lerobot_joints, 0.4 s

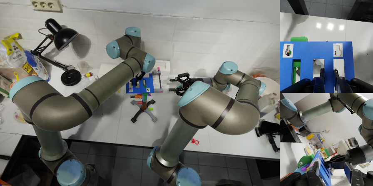R joints 54 -69 92 -23 -42 -59, 467 -193 314, -10 99 1, 51 4 86, 53. L joints 55 -74 79 -85 -100 -39, 503 18 266, -26 -2 -97, -8 100 0, 19. Camera -96 -38 1053, 56 2 -83, 6 -100 2
{"right_j1.pos": 54.0, "right_j2.pos": -68.6, "right_j3.pos": 92.2, "right_j4.pos": -23.5, "right_j5.pos": -42.0, "right_j6.pos": -59.3, "right_grip.pos": 60, "left_j1.pos": 54.7, "left_j2.pos": -74.0, "left_j3.pos": 79.4, "left_j4.pos": -84.7, "left_j5.pos": -99.8, "left_j6.pos": -38.6, "left_grip.pos": 21}

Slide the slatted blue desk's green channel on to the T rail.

{"right_j1.pos": 54.0, "right_j2.pos": -68.6, "right_j3.pos": 92.2, "right_j4.pos": -23.5, "right_j5.pos": -42.0, "right_j6.pos": -59.3, "right_grip.pos": 60, "left_j1.pos": 54.6, "left_j2.pos": -74.0, "left_j3.pos": 79.4, "left_j4.pos": -85.0, "left_j5.pos": -99.5, "left_j6.pos": -38.7, "left_grip.pos": 0}
